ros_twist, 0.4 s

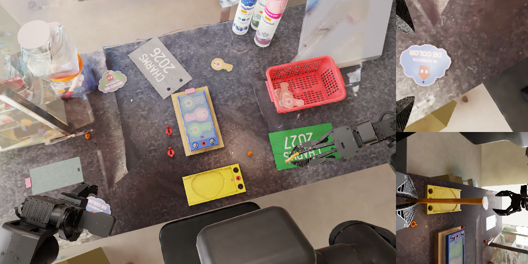R 234 -229 124, -1 88 -48, 100 1 -1, 6. L 244 358 42, 0 0 -100, -85 52 0, 91. Camera 166 54 931, 25 -6 -97, -25 -97 0

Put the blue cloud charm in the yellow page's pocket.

right_twist: {linear: {x: 0.000, y: 0.000, z: 0.000}, angular: {x: 0.00, y: 0.00, z: 0.00}}
right_gripper: {position: 0.000}
left_twist: {linear: {x: 0.002, y: -0.001, z: -0.078}, angular: {x: -0.01, y: 0.00, z: 0.00}}
left_gripper: {position: 0.090}
